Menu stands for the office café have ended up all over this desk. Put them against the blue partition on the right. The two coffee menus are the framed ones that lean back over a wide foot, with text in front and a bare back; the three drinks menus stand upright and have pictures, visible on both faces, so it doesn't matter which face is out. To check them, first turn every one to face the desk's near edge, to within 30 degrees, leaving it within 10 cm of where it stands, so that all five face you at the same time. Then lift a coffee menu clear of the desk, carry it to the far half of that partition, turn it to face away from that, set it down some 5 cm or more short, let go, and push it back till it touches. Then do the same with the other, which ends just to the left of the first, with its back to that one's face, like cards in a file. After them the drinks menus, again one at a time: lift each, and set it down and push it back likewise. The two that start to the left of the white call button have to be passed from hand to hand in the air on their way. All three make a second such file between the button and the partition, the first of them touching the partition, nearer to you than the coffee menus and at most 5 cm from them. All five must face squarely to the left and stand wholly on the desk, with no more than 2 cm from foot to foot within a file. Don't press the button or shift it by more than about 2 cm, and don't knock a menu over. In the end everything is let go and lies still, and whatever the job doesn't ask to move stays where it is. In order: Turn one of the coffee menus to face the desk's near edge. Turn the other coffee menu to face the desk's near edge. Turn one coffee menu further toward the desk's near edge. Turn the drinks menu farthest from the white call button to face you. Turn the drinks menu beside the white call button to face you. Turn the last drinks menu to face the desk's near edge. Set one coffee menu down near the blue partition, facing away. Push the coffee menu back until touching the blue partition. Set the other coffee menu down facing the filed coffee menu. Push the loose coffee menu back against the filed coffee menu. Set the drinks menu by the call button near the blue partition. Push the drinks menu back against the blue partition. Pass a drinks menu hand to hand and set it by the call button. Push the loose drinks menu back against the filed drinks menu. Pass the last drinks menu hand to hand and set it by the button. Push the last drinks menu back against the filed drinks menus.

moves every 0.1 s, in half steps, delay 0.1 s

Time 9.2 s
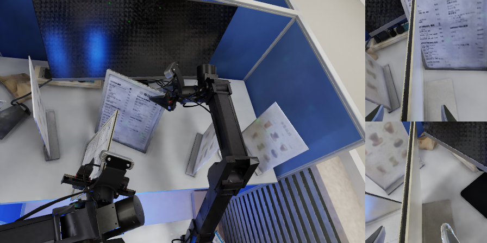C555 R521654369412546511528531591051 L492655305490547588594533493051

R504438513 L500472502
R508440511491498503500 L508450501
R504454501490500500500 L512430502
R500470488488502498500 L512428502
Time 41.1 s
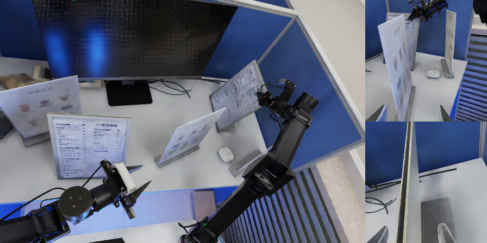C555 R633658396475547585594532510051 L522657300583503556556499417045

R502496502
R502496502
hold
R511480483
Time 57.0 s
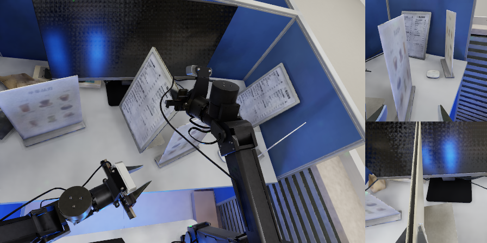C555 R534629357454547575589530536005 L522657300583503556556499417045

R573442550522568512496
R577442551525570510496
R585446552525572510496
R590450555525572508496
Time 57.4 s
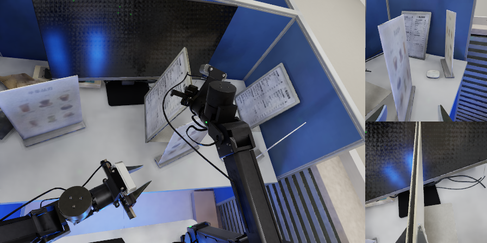C555 R546630363485547587596529500005 L522657300583503556556499417045

R603452555527574508496
R611452554527576506496
R625454553530576505496
R636458550530574503496
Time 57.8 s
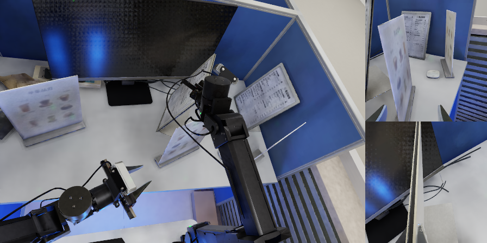C555 R562634370519547586589528465005 L522657300583503556556499417045

R641460545528564500496
R641460543529556499496
R637460540529540497496
R635458540529528497496
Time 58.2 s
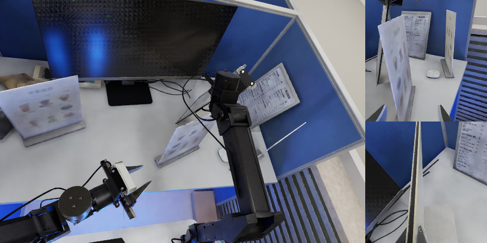C555 R585639377543547577576528441005 L522657300583503556556499417045

R631458541527508494496
R625464544524494492496
R614468549522472489496
R607466552522456487496
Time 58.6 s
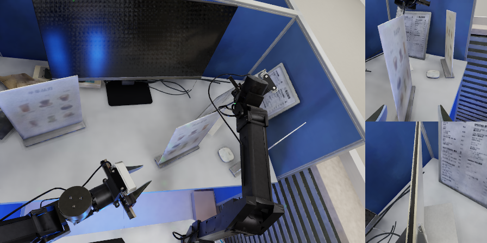C555 R608643383538547579578530445005 L522657300583503556556499417045

R583460552523444485496
R563454551521438483496
R541446549523436483496
R527448547522432487496
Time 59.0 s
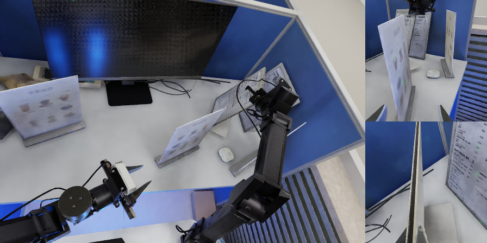C555 R623648390508547588592532475005 L522657300583503556556499417045

R514458541518436489496
R507468533516440490496
R500480524515454492496
R495490515515466494496
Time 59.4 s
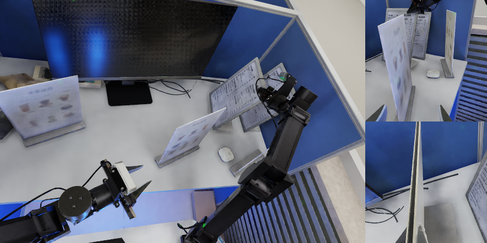C555 R626649396478545586594533507005 L522657300583503556556499417045

R494494511513480494496
R495496507513488494496
R501496504513494494496
R506502503509500493496
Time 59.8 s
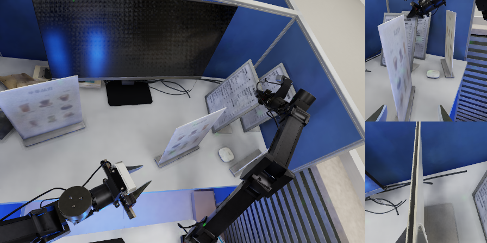C555 R626654397472544585594532514005 L522657300583503556556499417045

R512510500499506494496
R518522499493510495496
R518520499493510495540
R516518499493510495540
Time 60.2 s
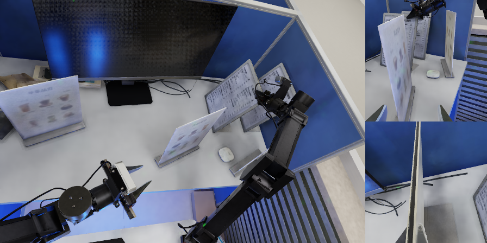C555 R626655397473545585594531513014 L522657300583503556556499417045

R514516498494508497538
R512512500497506495518
R512512500497506495506
R512512500497506495500
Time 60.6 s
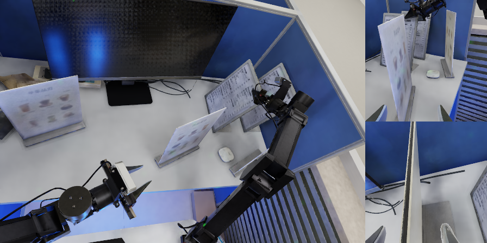C555 R627656396474545585594532512051 L522657300583503556556499417045

R512510500497506495500
R512510500497506495500
R521492483497506495500
R530474464496506497500
R539450444496506497500
R541436434497504495500
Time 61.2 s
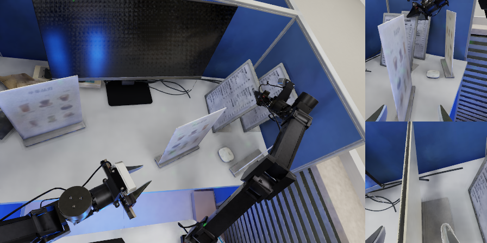C555 R630651391474546585594533510051 L522657300583503556556499417045

R523448445496500487500
R509466459495496481500
R478488488496486461506
R456498509495480442506
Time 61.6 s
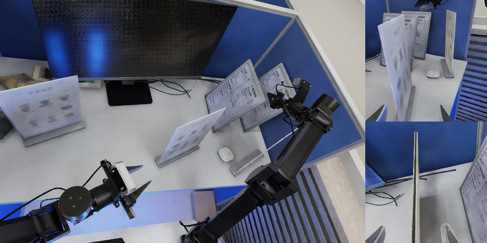C555 R632641383476548584596523515053 L522657300583503556556499417045

R439518527494472426510
R434526532493466418507
R442546533491460418510
R450562534487458419507
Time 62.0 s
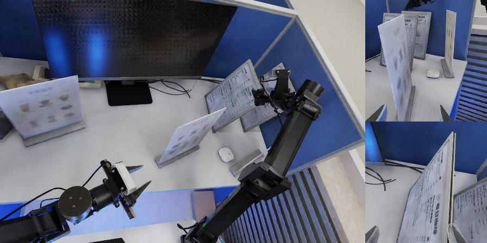C555 R616644390480560577591481538065 L522657300583503556556499417045

R464586537480458420509
R472608536476458421506
R482624534472456423509
R491628531472454425507
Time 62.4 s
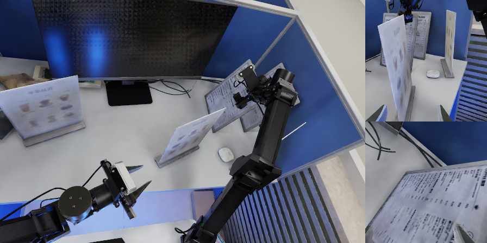C555 R606660397488575565559453565076 L522657300583503556556499417045

R497630532471452428509
R499626532473450431506
R500596526478460446506
R502568523487470457500
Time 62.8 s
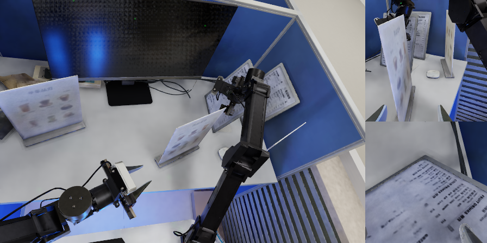C555 R602682402499587550516451586085 L522657300583503556556499417045

R510530512494486475500
R514514504496496485500
R514508498497502491500
R515510496497502491500
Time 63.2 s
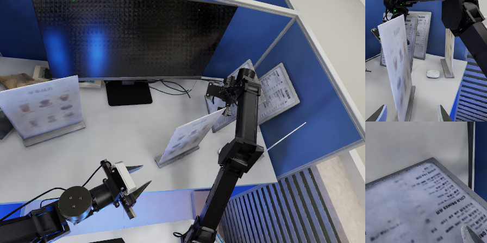C555 R602685404502587549506451587087 L522657300583503556556499417045

R515510496495502491500
R514506498497502491500
R515506496497504493500
R513510496497504493500
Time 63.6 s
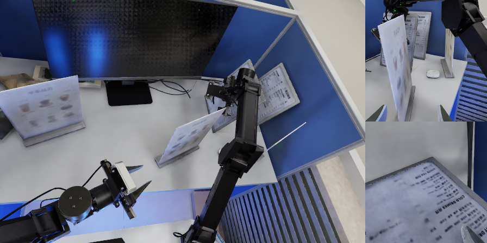C555 R602685404503587549505451587087 L522657300583503556556499417045

R513510496497504493500
R513508496497502493500
R512506498497502493500
R512506498497502493500
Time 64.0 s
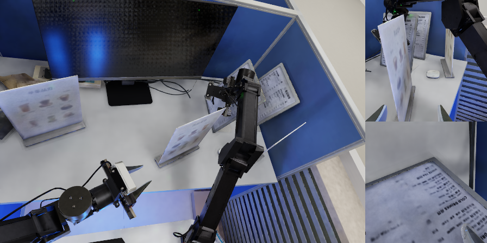C555 R602685404503587549505451587087 L522657300583503556556499417045

R513506496497504493500
R513510496495504493500
R513512496495502493500
R513512496495502493500
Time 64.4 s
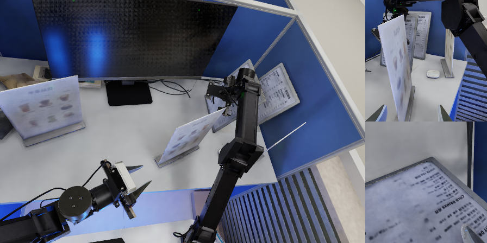C555 R602685405503587549505451587087 L522657300583503556556499417045

R513512494495502493500
R513512494497504493500
R513510496497504493500
R513506496497504493500
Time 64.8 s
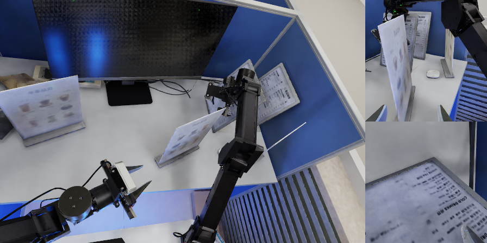C555 R602686404503588548505452588087 L522657300583503556556499417045

R512500498499502492500
R513504496497502493500
R513504496497502493500
R513502496497504493500
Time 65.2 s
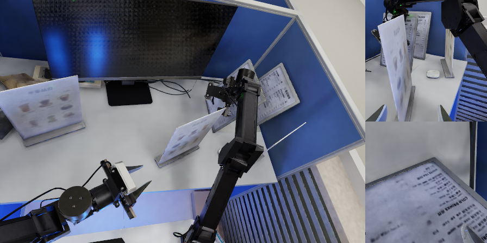C555 R602685404503587549505451587087 L522657300583503556556499417045

R513506496497504493500
R513506496497504493500
R513508496497502493500
R513508496497502493500
R521538493496504489500
R530570491494506487500
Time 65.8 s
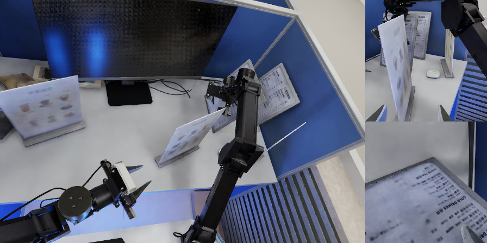C555 R602687404503588548505452587087 L522657300583503556556499417045

R535580494496506487500
R539570498500504490500
R546540503502504490500
R550520504502504488500
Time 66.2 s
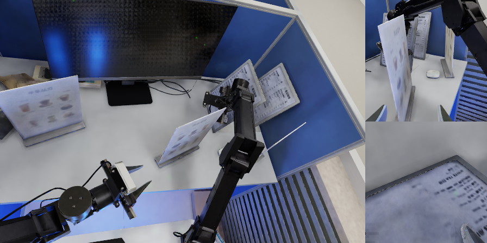C555 R606700403505588546506453588087 L522657300583503556556499417045

R560512506500506488500
R572512506496508485500
R589512500495510483500
R594512495493512481500
